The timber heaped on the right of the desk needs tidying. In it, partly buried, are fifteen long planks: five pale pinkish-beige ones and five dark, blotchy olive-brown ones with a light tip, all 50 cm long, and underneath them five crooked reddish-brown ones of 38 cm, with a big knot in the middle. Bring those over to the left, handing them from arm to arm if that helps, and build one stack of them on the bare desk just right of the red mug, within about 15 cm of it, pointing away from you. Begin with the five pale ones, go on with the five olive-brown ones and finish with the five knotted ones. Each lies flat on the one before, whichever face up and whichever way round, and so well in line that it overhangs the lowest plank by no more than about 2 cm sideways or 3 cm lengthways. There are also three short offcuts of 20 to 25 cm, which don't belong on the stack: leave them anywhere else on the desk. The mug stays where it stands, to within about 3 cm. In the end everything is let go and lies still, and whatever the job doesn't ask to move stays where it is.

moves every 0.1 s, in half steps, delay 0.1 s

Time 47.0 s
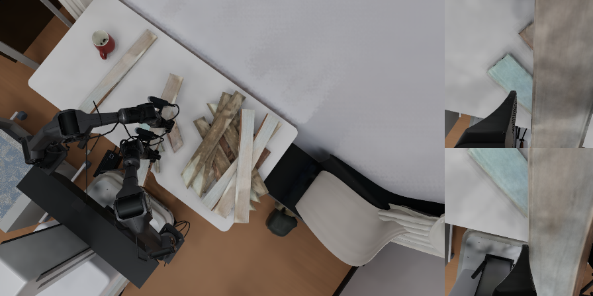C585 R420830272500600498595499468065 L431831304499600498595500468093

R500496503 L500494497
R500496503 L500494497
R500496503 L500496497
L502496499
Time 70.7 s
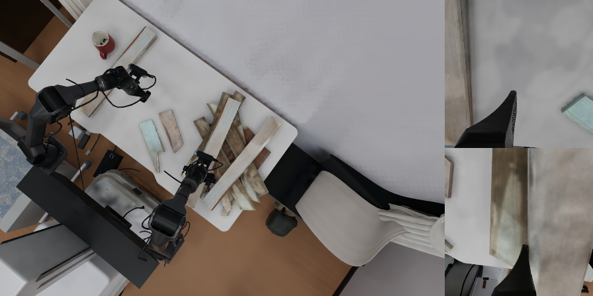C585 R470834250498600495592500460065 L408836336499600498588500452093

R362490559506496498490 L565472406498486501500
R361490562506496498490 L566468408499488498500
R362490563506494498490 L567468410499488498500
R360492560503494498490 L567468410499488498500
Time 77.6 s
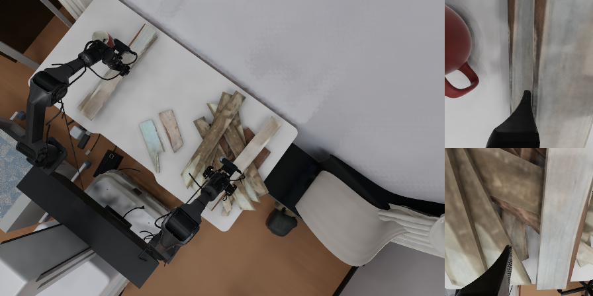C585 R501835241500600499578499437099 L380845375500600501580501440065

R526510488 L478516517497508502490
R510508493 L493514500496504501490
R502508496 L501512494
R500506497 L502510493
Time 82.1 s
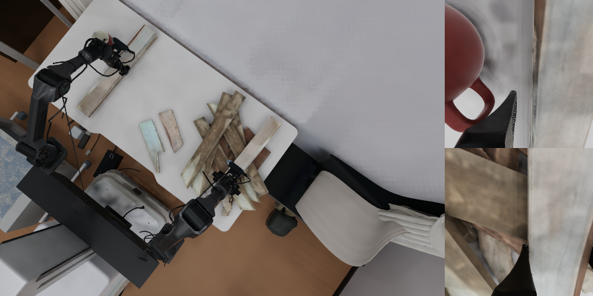C585 R504849239500600500577500437065 L378852376499600500579501438093

R499466498 L539436446497492500500
R496440501 L552450426499490498500
R494418505 L561462414497488500500
R470418517502498499490 L566470408499488498500
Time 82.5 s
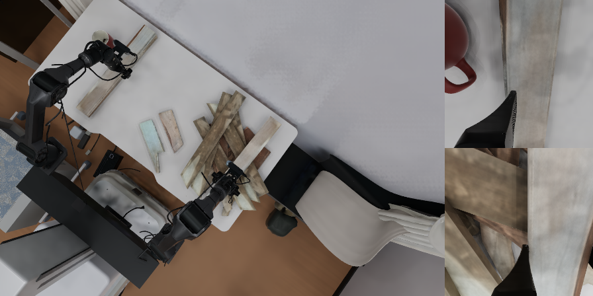C585 R503843239499600499578500437065 L385843365498600499581501442093

R448428527500496500490 L567472407499486498500
R412452539500492500490 L567470410500486497500
R388470547500488500490 L569470413500486497500
R371480552502486499490 L571470414500486497500
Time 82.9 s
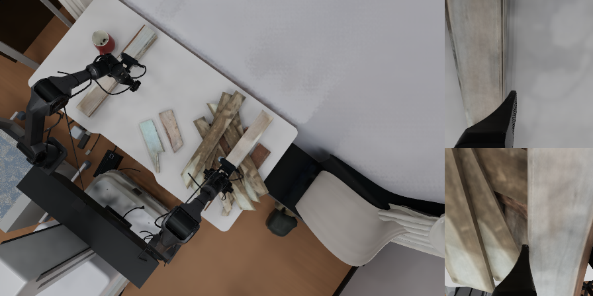C585 R490835244498600498581500441065 L396839350498600498585501447093

R369484556503486498490 L569470413500486497500
R370484560505486496490 L567470410502486499500
R372486563506488495490 L566470408500486500500
R372486566506486495490 L563470408498486501500
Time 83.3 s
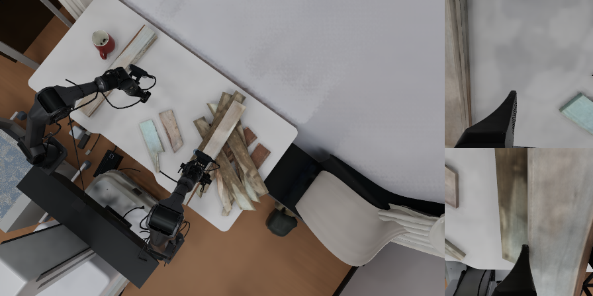C585 R467835251498600496587500450065 L408835335499600499588500453093

R369486566508486497490 L563468410497486500500
R370484570506486498490 L567464412499484498500
R369486569504486499490 L568462411500484497500
R368486564503488498490 L568464411499484498500
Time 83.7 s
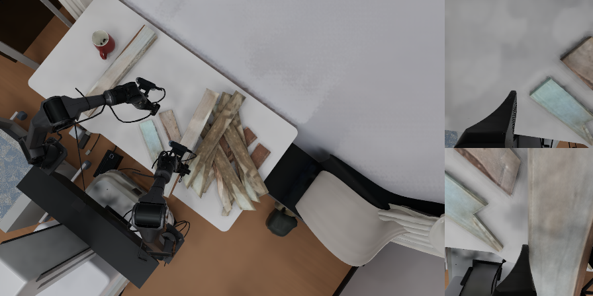C585 R445834261499600498591500459065 L419831320499600499591501459093

R367486563503488498490 L567466410499486498500
R384486555503488498490 L557478422497488500500
R402486549504490499490 L546494431497488502500
R436488535502494499490 L528516454497492502500
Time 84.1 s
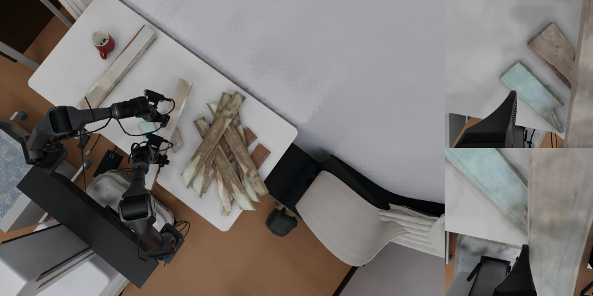C585 R424834269500600498595500467065 L429826307501600500593499464093

R465488526 L517528470497492502500
R486488518 L506536485
R496488515 L506538495
R501488514 L506530498
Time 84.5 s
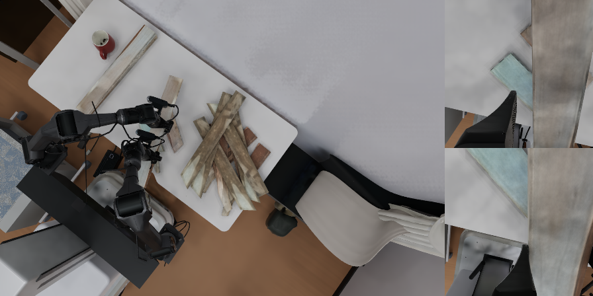C585 R420834270500600497595499468065 L430830304498600499594502466093

R501486514 L506526498
R499486516 L503518498
R499486516 L500512497
R500488513 L500510497
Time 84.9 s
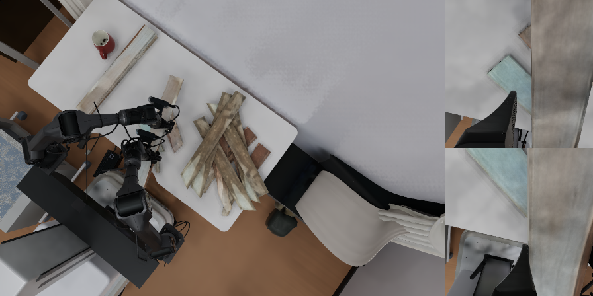C585 R420834271500600497595499468065 L431832304499600499594501466093

R500492507 L500508497
R500494503 L500508497
R500496503 L500508497
R498496501 L500506497
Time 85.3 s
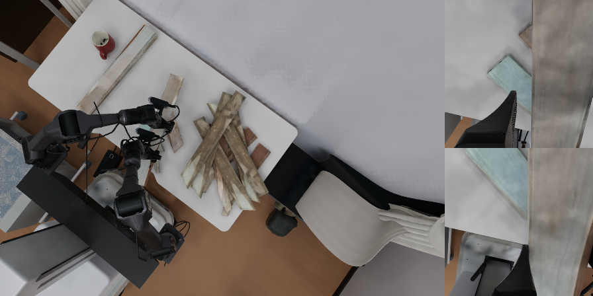C585 R420833272501600498595499467065 L431833304499600499594501467093

L500506497
hold
hold
hold
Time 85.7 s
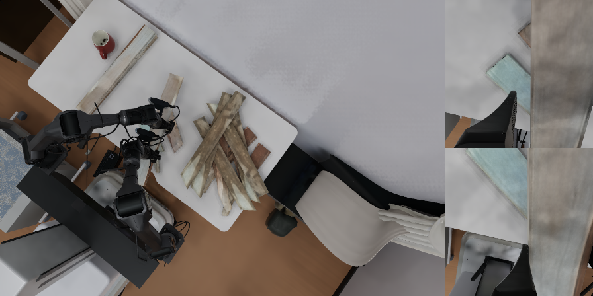C585 R419833272501600498595499468065 L431833303499600498594501467093

hold
hold
L501498502500500500460
L501498502500500500460
L501498502500500500460
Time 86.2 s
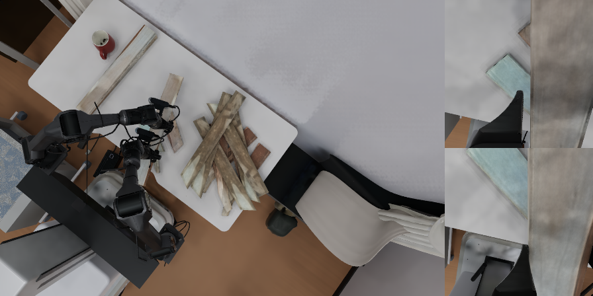C585 R420833272501600498594499467065 L431834303498600498594501467065

L501498502500500500460
L501498502500500500460
L501498502500500500460
hold
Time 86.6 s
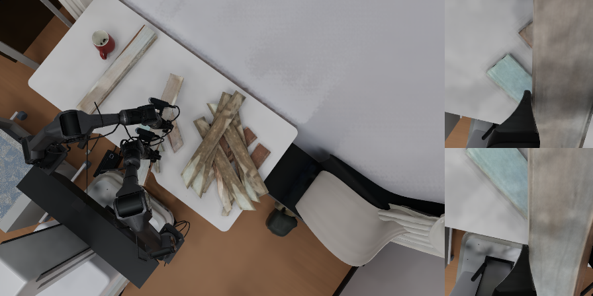C585 R420833272501600498594499467065 L431834303498600498594501467065

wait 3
R500500500500500500536
R500500500500500500536
R502502499500500500530
R502506496500500500510 L501496502
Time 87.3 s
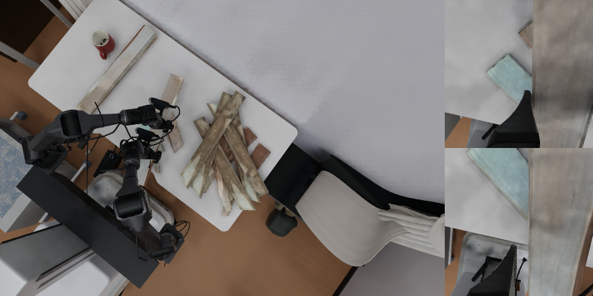C585 R419832272500600499594499467098 L431834303498600498594501467065

R502506496 L503496500
R502506496 L503496500
R502506496
R505492496
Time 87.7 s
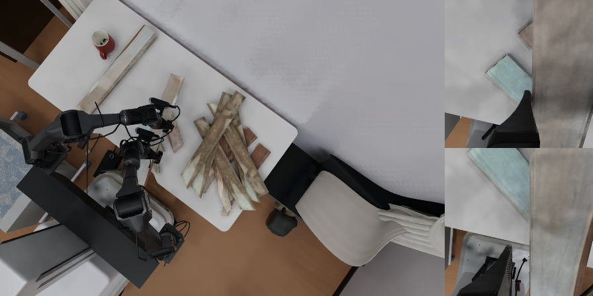C585 R419832272500600499594499467099 L431834304498600498594501467065

R506480498 L498498501
R526468495499502498500 L489500516502504499490
R547462492499506498500 L477502530
R588478484496512498500 L454508559500510500490
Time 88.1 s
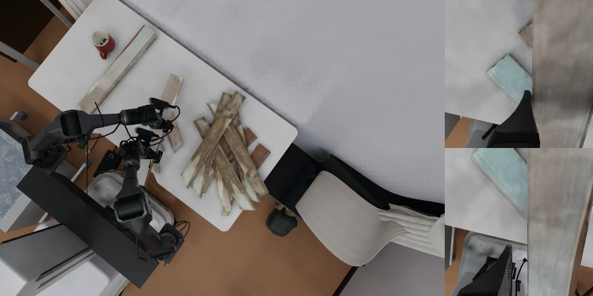C585 R421828273500600501594500466099 L430835304498600498594501467065

R617494479496514498500 L438510587502514499490
R639514475496516498500 L423512610503518500490
R646522478499518498500 L416514618503518500490
R648526484502518499500 L413514621503520500490
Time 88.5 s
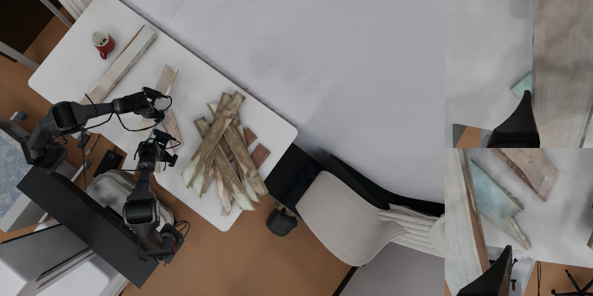C585 R442829269501600498590498457099 L418837320498600498592501462065

R649526485502518499500 L411514622503522500490
R639526485500516497500 L411512622503524500490
R627528482499514498500 L411512622503524500490
R594524485499510498500 L410514620503524500490
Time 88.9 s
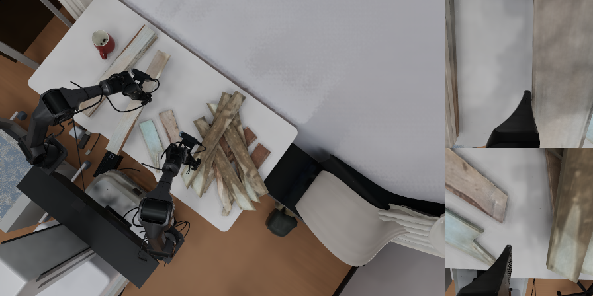C585 R465832266501600499585498448099 L404839340499600498589500453065

R568518494500508500500 L407518620501522502490
R537508502 L410520620501522502490
R518504507 L410522620502522503490
R508502507 L416520608501522504490
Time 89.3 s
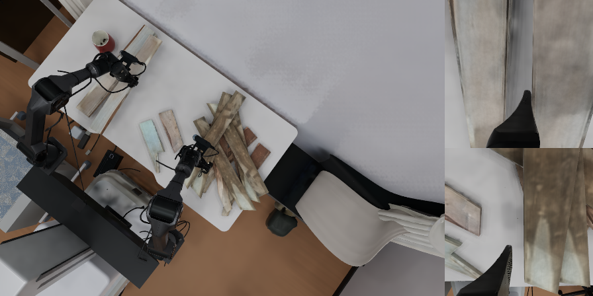C585 R473834264501600498584498445099 L390841362500600500584500445065

R505502506 L421518597501520504490
R505504506 L437516570498518504490
R504502505 L453512548496514505490
R502502503 L473508520495510504490
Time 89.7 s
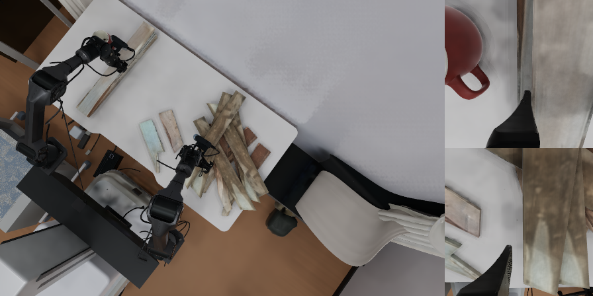C585 R473834265501600499584498445099 L379844377500600501580501440065

L488506501495508504490
L497506492497506502490
L498506491
L500504493
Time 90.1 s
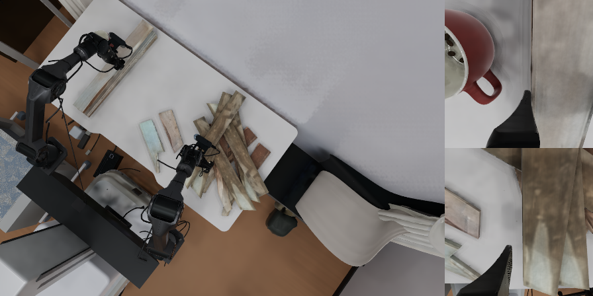C585 R473835265501600499584498445099 L378844378499600500579501438065

L500506493
L500506493
L498504494
L499502496
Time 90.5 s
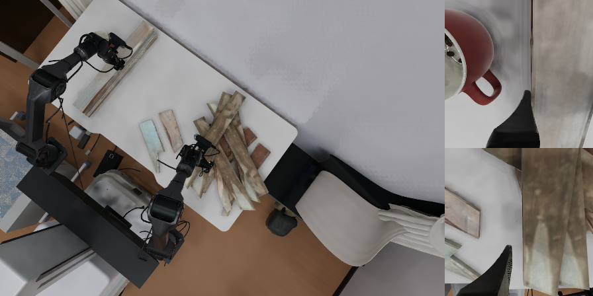C585 R473835265501600499584498445099 L378844378499600500578501437065

hold
hold
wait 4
R498516501500498500489 L499516498
R498532504502498499489 L500528500
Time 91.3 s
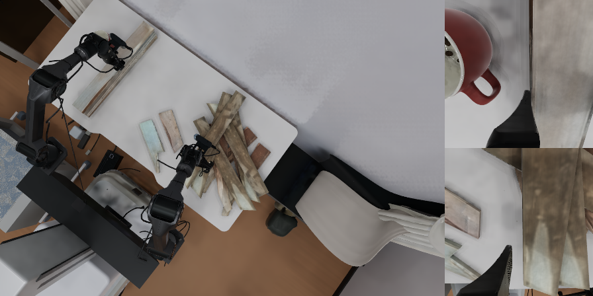C585 R473835265501600499584498445095 L378845377499600499578500437065

R497530502499500498494 L500526500
R496528501 L501524502
R494528499 L504518505
R496526501 L506516508
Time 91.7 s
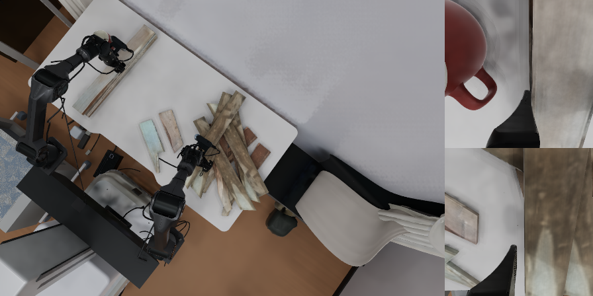C585 R473840266501600499583498445089 L377849376498600497578500437065

R497524502 L503516508503500500490
R497520502502498499500 L504516505
R497516502 L504514505
R497516500 L504510505
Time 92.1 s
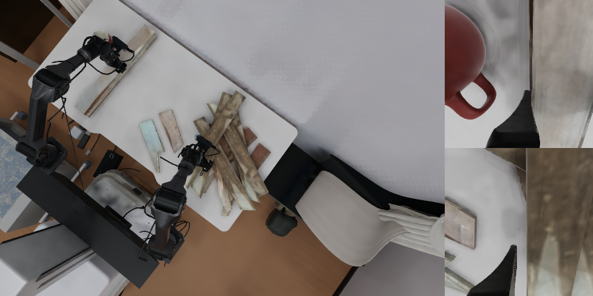C585 R473844266501600500583499445089 L378850376498600498578500437065

R496518495 L501510504
R495516494 L501510504
R495512494 L502510503
R495506494 L501510502
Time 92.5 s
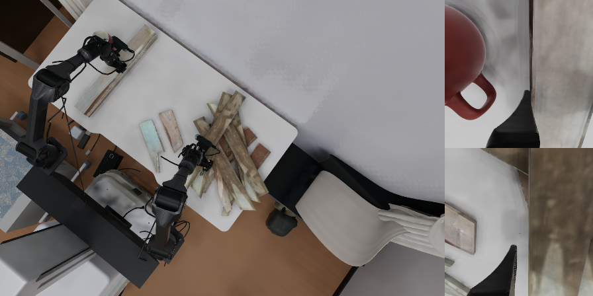C585 R473846267502600500583499445089 L378850376498600498578500437065

R495504494 L501510502
R495502494 L500510500
R495502494 L501510502
R495502494 L500508500
R497502492 L500508500
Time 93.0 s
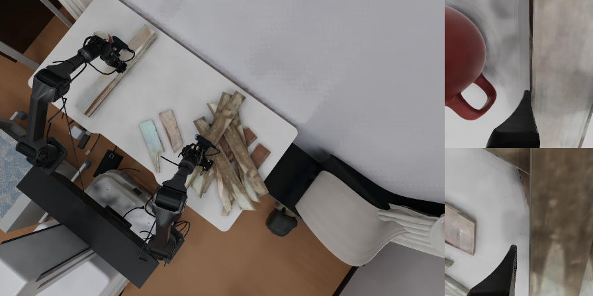C585 R473846267502600500584499446089 L378850377498600498577501437065

R498502494 L500508500
R499502496 L500508500
L500508500
L500508500
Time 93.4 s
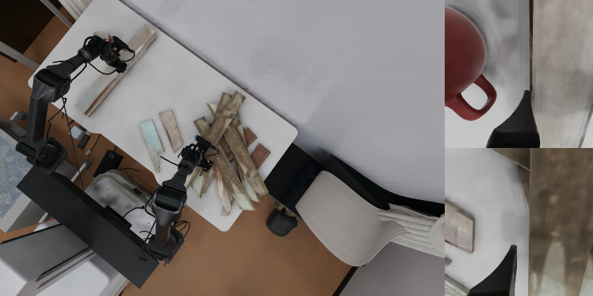C585 R473846266502600499584498446089 L378850377498600498577501437065

L500508500
L500508500
R500500500500500500460 L500506500500500500526
R500500500500500500460 L500506500499500498526
R500500500500500500460 L500506500500500500521
R500500500500500500460 L500494503
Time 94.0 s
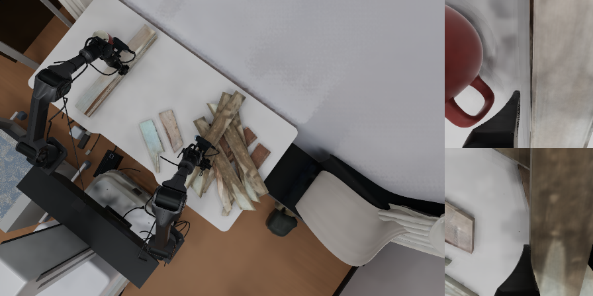C585 R473846266502600499584498446062 L378854376497600497577501437089

R500500500500500500460 L502484506
R500500500500500500460 L501486504
L501486504
L501480504
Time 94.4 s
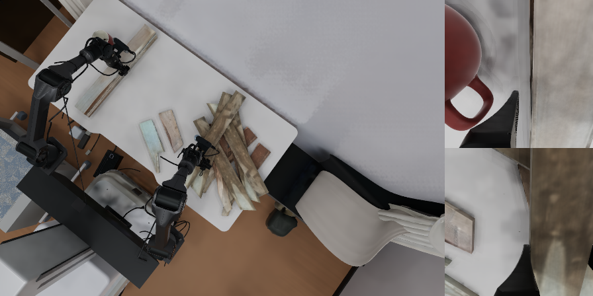C585 R473846266502600499584498446062 L378853376497600498577501437089

L500478503
R500498500 L506464491
L510452480499498498500
R500484500 L528444451497494500500
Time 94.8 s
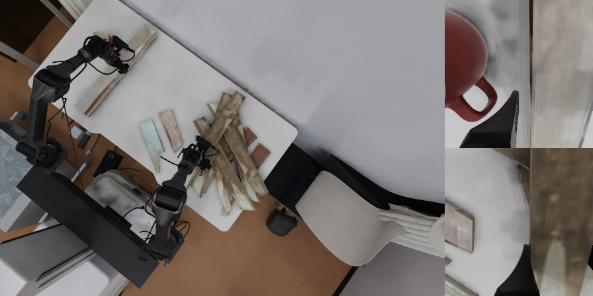C585 R473846266502600499584498446062 L379848377499600500577501436089

R500472500 L543442428496490501500
R493448500500498503490 L564454399496486501500
R486428505 L575466381496484501500
R457426512502494503490 L581474374496482501500
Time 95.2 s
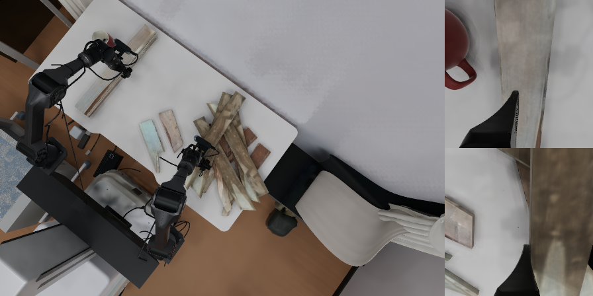C585 R472842264501600497584498446062 L388839364498600499580501441089

R429434518502490503490 L581476374497482500500
R394454522502486503490 L583474380499480498500
R371470522502486503490 L584474382499480498500
R358480521504486502490 L583474380499480498500
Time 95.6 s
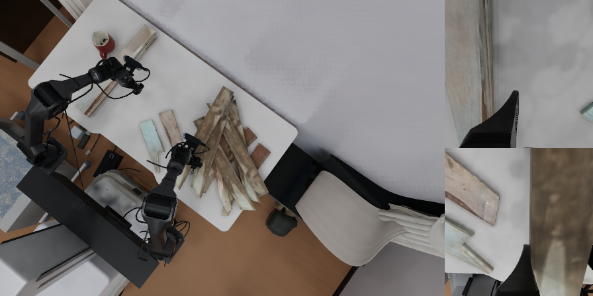C585 R458835267500600497588498453062 L402834344498600499585501448089

R353482521504484502490 L580474380497480500500
R354482522504484502490 L579474378497480500500
R356480525504486502490 L576472378497480502500
R378482527504488502490 L579470378497480502500
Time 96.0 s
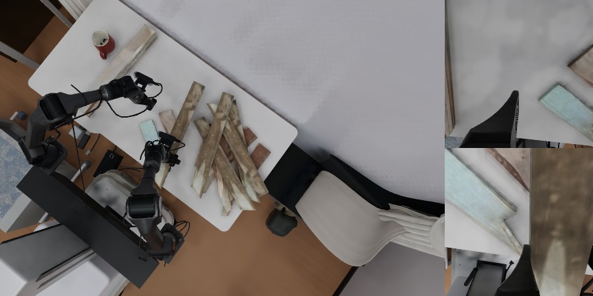C585 R434834269501600497593498463062 L417830325500600500589500455089

R398484524504490502490 L578470381497480502500
R433486518503494500490 L563486398497482502500
R461488514 L548502411495484504500
R482488513 L527522442496488505500
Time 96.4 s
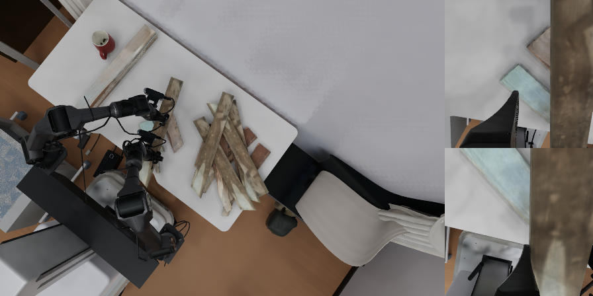C585 R420834270501600497595499468062 L430825308502600500593498463089

R494488515 L512536463496490505500
R498488514 L501544482496494505500
R498488514 L498546491498496504500
R498488514 L498538494
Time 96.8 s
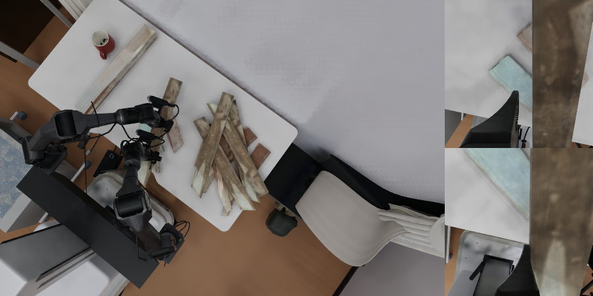C585 R420834270501600497595498468062 L431829304500600500594500465089

R498488514 L498532494
R500488513 L495524494
R500492507 L495520494
R501494504 L494518495
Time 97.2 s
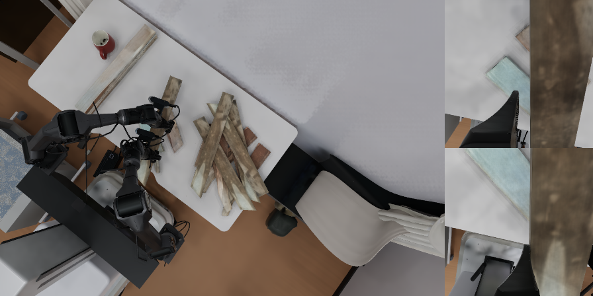C585 R419833272501600498595499468062 L432831304501600500594499466089

R500496503 L494516495
R500496503 L495516494
L494516495
L494514495
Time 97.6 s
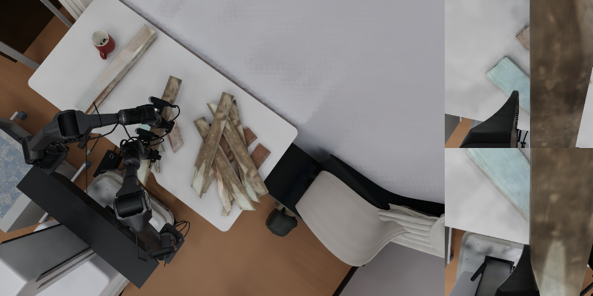C585 R419833272501600498595499468062 L431832304500600499594500466089

L496508495
L500504497
L502500499
hold
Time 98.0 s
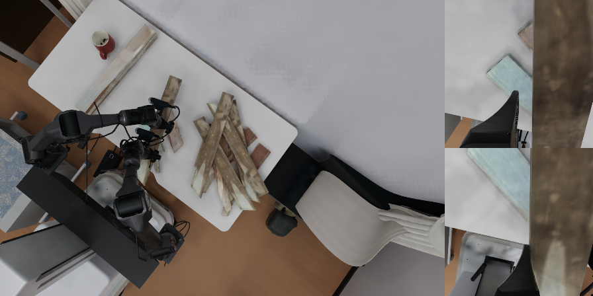C585 R419833272501600498595499468062 L431833303499600499594501466089

hold
hold
L501498502500500500460
L501498502500500500460
L501498502500500500460
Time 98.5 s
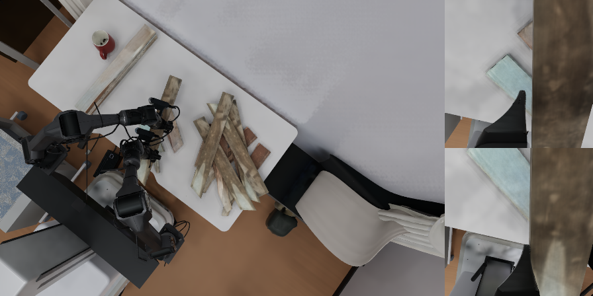C585 R420833272501600498594499467062 L431833303499600499594501466060

L503498500500500500460
L502498499500500500460
L501498502500500500460
L500498500
